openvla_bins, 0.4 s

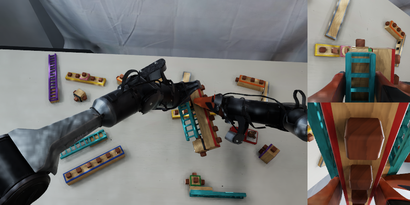R 143 6 692, -81 -13 57, -54 -24 -81, 31. L 77 -16 684, 47 1 88, 82 -37 -44, 31. Camera 758, 0 -55 -83

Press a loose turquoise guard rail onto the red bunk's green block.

128 128 128 128 128 128 0 128 128 130 128 128 128 0
